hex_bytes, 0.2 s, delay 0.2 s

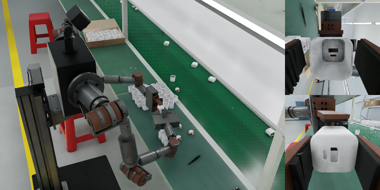R 114 1190 1574, -18 -1 98, 98 0 18, 36. L 107 1191 1609, 47 0 -88, 1 -100 1, 48. Camera 1342, 0 56 83, 100 0 0

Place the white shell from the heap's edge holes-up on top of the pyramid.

8097F379580D7A77FC98180F7FC7D180080080055F
